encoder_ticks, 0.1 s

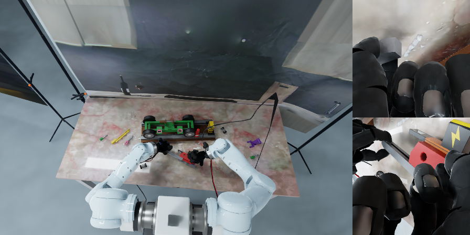R joints -53 -48 28 -75 -151 -2 -72, 387 -105 43, 44 26 -86, 50 -86 -1, 0, tips -11 -137 199, 4 -142 175, -6 -127 125, 12 -123 117, 18 -112 91. L joints 76 -60 -54 -87 67 -22 -18, 422 58 34, -23 -45 -86, 91 -41 -3, 12, tips 0 134 207, 11 144 192, 4 121 123, 13 120 110, 29 119 94. Camera -91 -23 1274, 54 3 -84, 5 -100 0
1448,1504,2369,1193,325,2030,1231,0,-11,-137,199,4,-142,175,-6,-127,125,12,-123,117,18,-112,91,2911,1364,1436,1056,2806,1802,1848,12,0,134,207,11,144,192,4,121,123,13,120,110,29,119,94

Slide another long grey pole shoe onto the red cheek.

1446,1503,2365,1197,321,2027,1234,0,-11,-137,198,4,-142,175,-7,-127,124,12,-123,117,18,-112,91,2913,1364,1437,1053,2806,1803,1844,0,-1,134,206,11,145,192,4,121,123,13,120,110,28,119,94
